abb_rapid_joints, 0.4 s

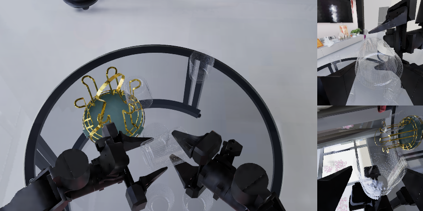R joints 37 17 32 -22 -14 99, 153 -62 276, 63 77 -13, -22 2 -98, 86. L joints -57 33 31 -7 7 0, 138 -18 270, 44 -88 -15, -89 -45 1, 65. Camera -107 -36 952, 47 2 -88, 4 -100 0
T_ROB_R: MoveAbsJ [36.7,17.1,31.6,-22.2,-13.6,98.8], vmax, fine, tool0;
T_ROB_R: g_MoveTo 86.0;
T_ROB_L: MoveAbsJ [-57.0,33.1,31.5,-7.0,6.5,0.2], vmax, fine, tool0;
T_ROB_L: g_MoveTo 64.9;

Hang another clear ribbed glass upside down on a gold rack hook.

T_ROB_R: MoveAbsJ [24.5,24.9,33.0,-18.0,-14.5,87.3], vmax, fine, tool0;
T_ROB_R: g_MoveTo 85.3;
T_ROB_L: MoveAbsJ [-48.3,28.2,33.6,-17.7,5.7,9.2], vmax, fine, tool0;
T_ROB_L: g_MoveTo 53.6;
